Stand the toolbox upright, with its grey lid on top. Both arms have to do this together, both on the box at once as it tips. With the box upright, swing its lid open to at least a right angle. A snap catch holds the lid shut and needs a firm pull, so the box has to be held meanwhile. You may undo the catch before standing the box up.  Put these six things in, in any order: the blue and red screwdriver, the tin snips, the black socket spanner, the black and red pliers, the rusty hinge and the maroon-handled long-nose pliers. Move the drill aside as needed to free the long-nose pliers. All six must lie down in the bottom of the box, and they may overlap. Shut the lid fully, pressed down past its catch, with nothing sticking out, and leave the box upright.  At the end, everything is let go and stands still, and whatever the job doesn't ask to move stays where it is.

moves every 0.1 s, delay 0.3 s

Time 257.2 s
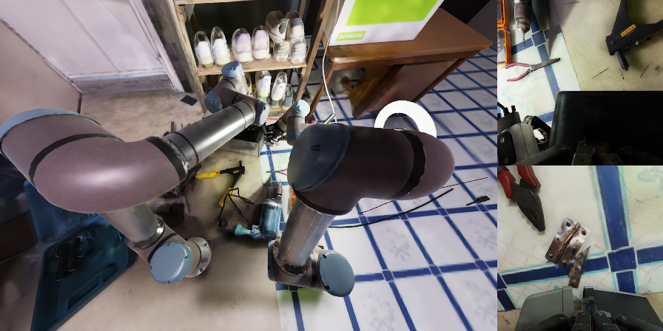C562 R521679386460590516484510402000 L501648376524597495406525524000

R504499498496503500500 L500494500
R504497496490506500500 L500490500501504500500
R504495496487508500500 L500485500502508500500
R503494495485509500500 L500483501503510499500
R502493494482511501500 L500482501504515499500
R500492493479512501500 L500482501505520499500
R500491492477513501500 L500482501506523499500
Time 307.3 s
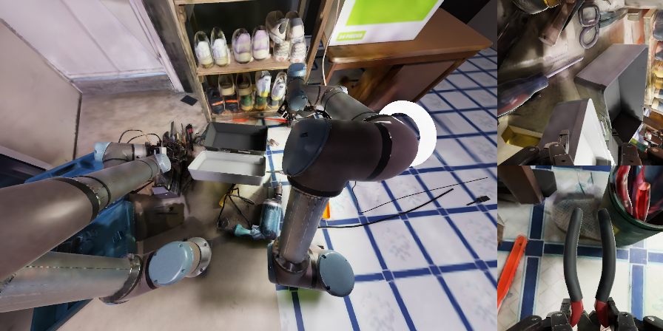C562 R556663405512599502517500401042 L415656346570562536534427560048

R500494501
R500495501
R500495501
R500496500
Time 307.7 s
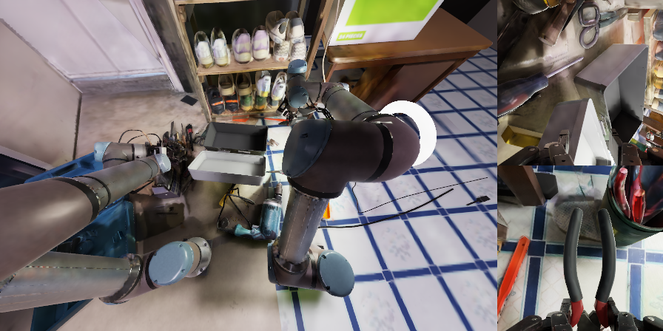C562 R555661405512599502517500401042 L415656346570562536534427560048

R500498500
hold
hold
hold
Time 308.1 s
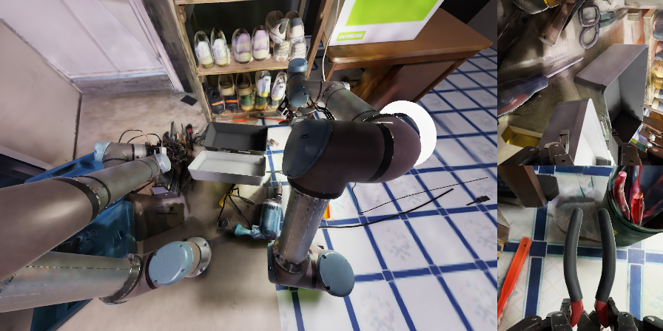C562 R555659405512599502517500401042 L415656346570562536534427560048

hold
L500500501
L499501503498499500500
L498503507495497500500
L498505511492495500500
L497508516488493500500
L496510520484490500500
L496513525481488500500
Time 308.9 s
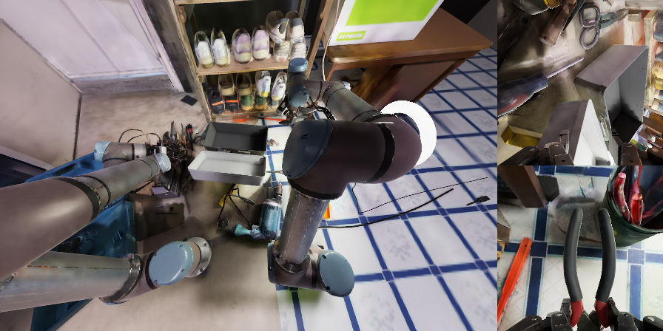C562 R555659405512599502517500401042 L415656347570562536534428561048

L495515529478486500500
L495516532475483500500
L495518536473481501500
L495519538471479502500
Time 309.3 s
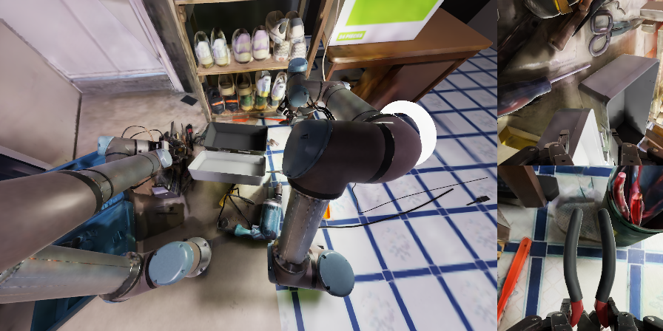C562 R555659405512599502517500401042 L414659351567566533528436571048

L496520541470477503500
L496521543469474504500
L496521545469472505500
L497521546469470506500
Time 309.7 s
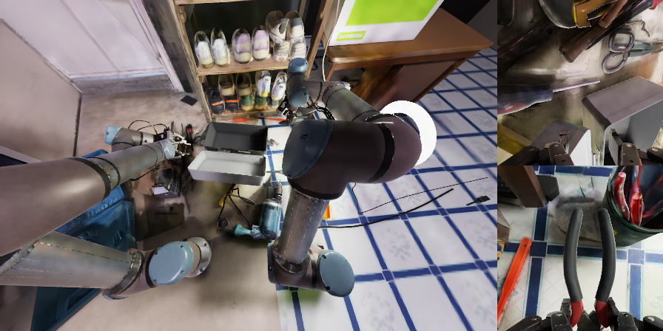C562 R555659405512599502517500401042 L412663360562573527516453587048

L498521546469469507500
L499521547470468508500
L499521547471467509500
L500520547473466510500
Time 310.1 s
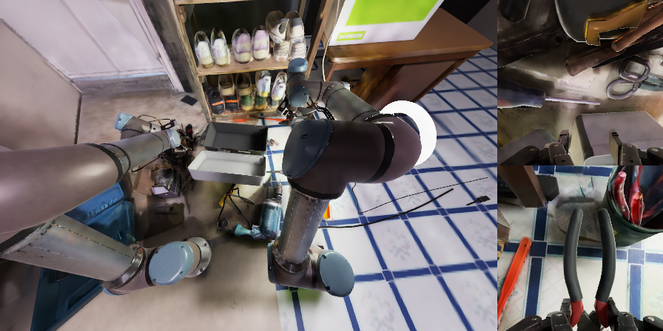C562 R555659405512599502517500401042 L411667370554581520497478597048

L501520546474465511500
L502519545476465512500
L503517543478465513500
L504516542480466513500
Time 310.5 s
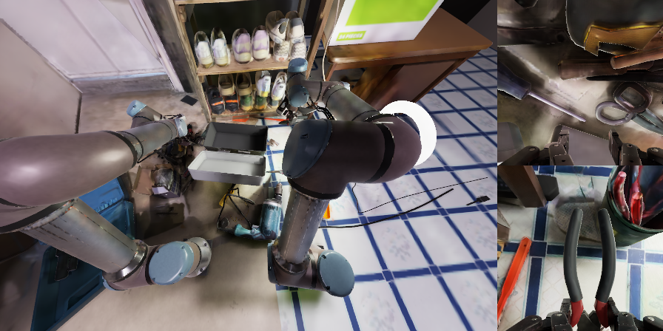C562 R555659405512599502517500401042 L411672381544589513471501596048

L504515540482466514500
L505514538485467514500
L505512536487469514500
L506511534489471513500
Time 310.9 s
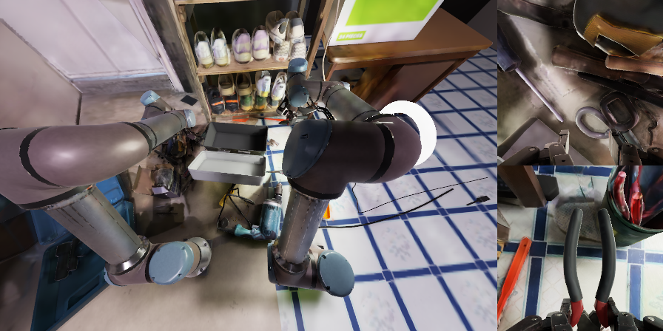C562 R555659405512599502517500401042 L411676392532594506444514582048

L506510531490473513500
L506508528492475512500
L506507525493477511500
L505506521495480510500
